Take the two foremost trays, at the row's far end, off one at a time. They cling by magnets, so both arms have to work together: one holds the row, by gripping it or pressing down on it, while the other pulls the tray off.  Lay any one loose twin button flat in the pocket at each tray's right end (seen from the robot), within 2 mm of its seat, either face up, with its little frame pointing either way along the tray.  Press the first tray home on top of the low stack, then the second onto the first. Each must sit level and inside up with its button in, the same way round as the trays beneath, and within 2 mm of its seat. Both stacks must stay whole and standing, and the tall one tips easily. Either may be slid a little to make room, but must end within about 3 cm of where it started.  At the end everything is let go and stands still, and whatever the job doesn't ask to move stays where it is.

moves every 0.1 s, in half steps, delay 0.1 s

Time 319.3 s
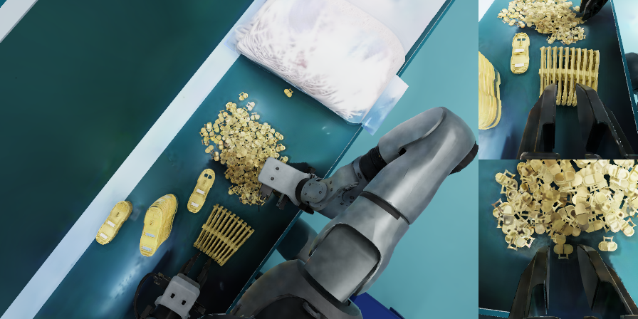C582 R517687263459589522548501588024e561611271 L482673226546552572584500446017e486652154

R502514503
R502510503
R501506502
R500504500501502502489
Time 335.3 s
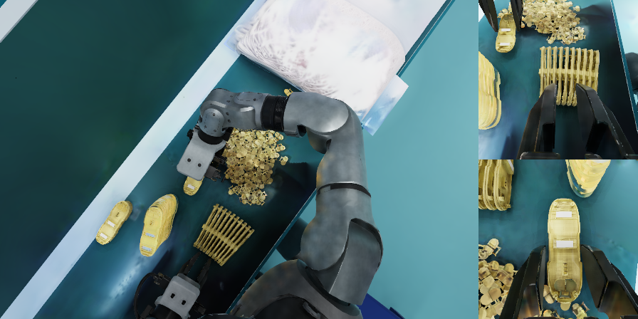C582 R477684268471580447411499546032e530628279 L482673226546552572584500446016e486652154

R437482542497512502490
R431484541497512502490
R432486524498512501490
R428486506500510500490
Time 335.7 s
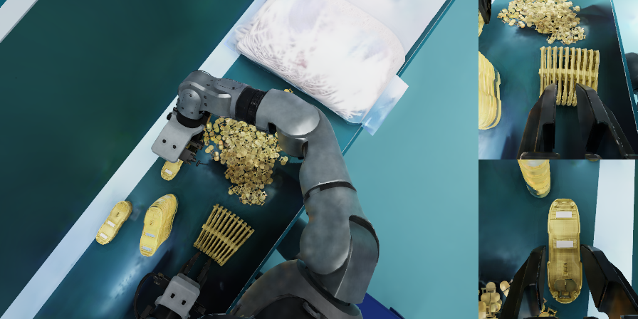C582 R465681275467579447414499551032e520629278 L482673226546552572584500446016e486652154

R437490495502508499490
R447492477502506499490
R453492459
R454490451502500499490
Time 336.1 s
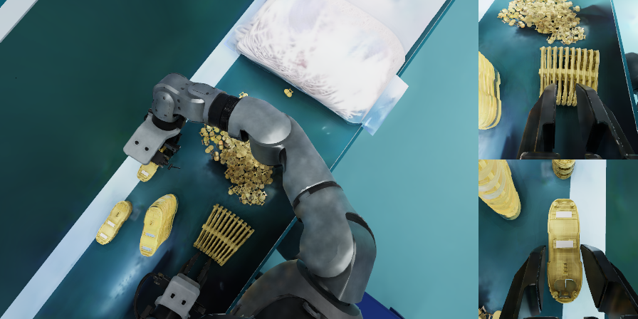C582 R455680272466579449417499555032e510628275 L482673226546552572584500446016e486652154

R457488447
R462490451
R464490452
R467490459503498501490
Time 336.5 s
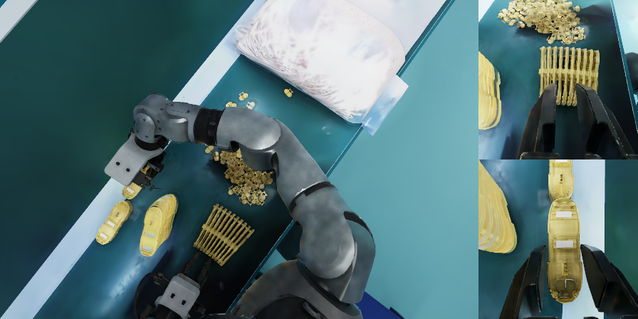C582 R448679263466579449417500555032e507628273 L482673226546552572584500446016e486652154

R472490468
R478490473
R482490479
R483490480
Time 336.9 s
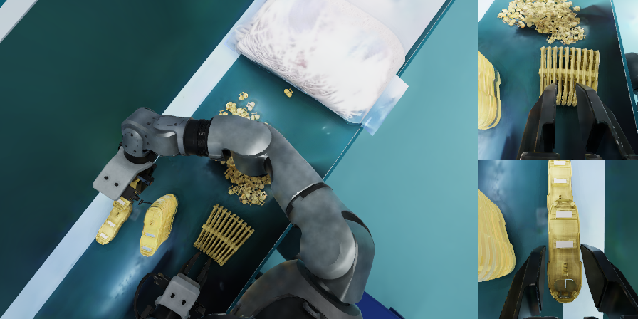C582 R444678258467580450417500556032e504628271 L482673226546552572584500446016e486652154

R484490482
R485492484
R485492484
R486492485
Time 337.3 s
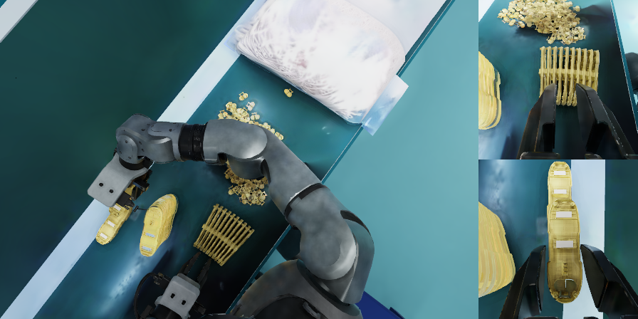C582 R442678256467580450417500555032e502628270 L482673226546552572584500446016e486652154

R489492490
R492492495
R493492497
R495492496
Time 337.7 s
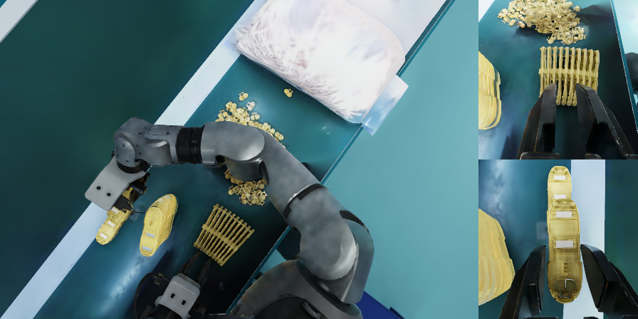C582 R442678255467580450417500556032e501628270 L482673226546552572584500446016e486652154

R495492496
R495494496
R496496498
hold
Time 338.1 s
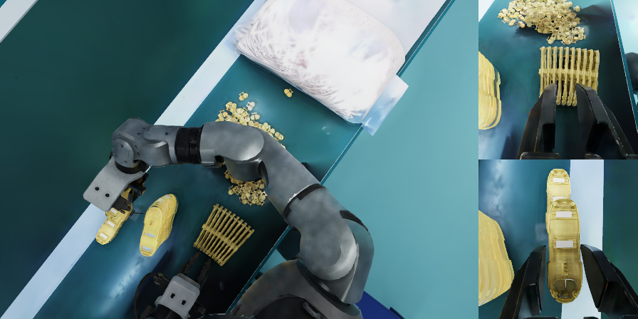C582 R441677254467580450417499555032e501628269 L482673226546552572584500446016e486652154

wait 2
R493500485503500498490
R486502474
R483502470504502495490
R491502482
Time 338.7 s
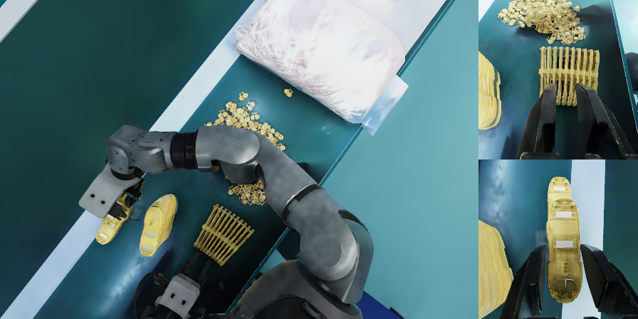C582 R439677251467581451416499554032e499628268 L482673226546552572584500446016e486652154

R492504491503504498490
R494504490
R490502485503500498490
R491500487
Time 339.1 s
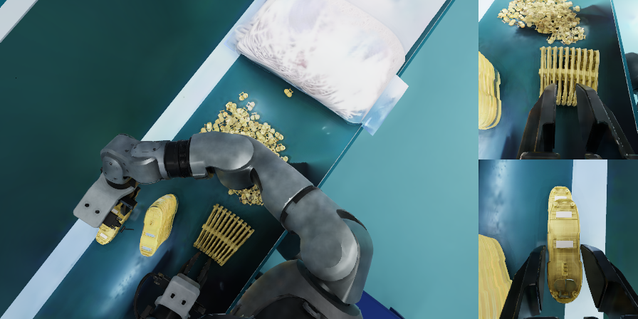C582 R438677248468582452417500555032e497627266 L482673226546552572584500446016e486652154

R492502488
R495504492502504496490
R495502492
R498502497
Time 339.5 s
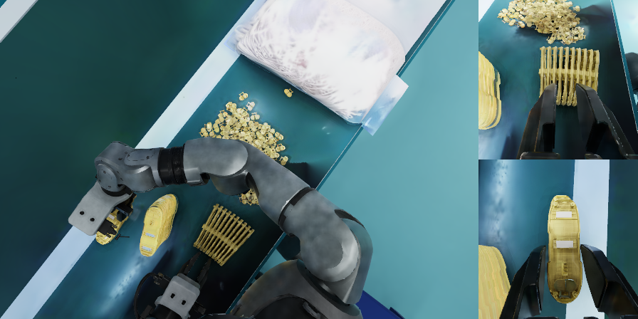C582 R436677245469582453417500555032e496627264 L482673226546552572584500446016e486652154

hold
hold
hold
R492508488
R485512481
